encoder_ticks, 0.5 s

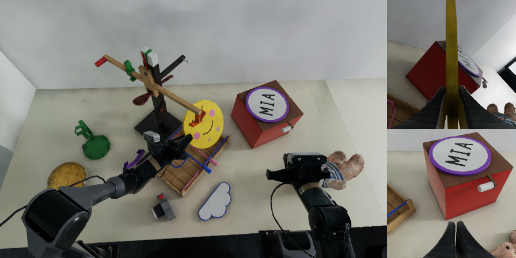R joints 0 32 -32 0 36 0, 220 -303 277, 84 -5 -54, -6 -100 1, 0. L joints -37 97 -36 17 -56 -50, 335 -11 221, 63 -77 -7, -54 -50 67, 9. Camera -3 4 895, 48 -5 -88, -7 -100 2
2050,2415,1682,2053,2458,2048,0,1628,3156,1634,2246,1409,1484,9

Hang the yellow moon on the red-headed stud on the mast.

2050,2415,1682,2053,2458,2048,0,1872,3028,1624,2628,1607,1571,0
